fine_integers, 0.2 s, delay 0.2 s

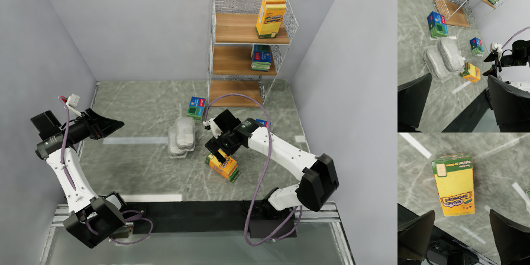R 216 -127 136, 27 22 -94, 72 -70 4, 85. L 246 283 310, 71 -68 -17, -39 -59 71, 84. Camera -173 4 951, 51 -2 -86, -2 -100 1
21649,-12684,13560,-27550,-11770,-5252,8452,24640,28301,30994,18907,407,11263,8366

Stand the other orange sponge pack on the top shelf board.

20610,-12902,10928,-27369,-12736,-3698,8460,24638,28316,31011,18892,414,11254,8460
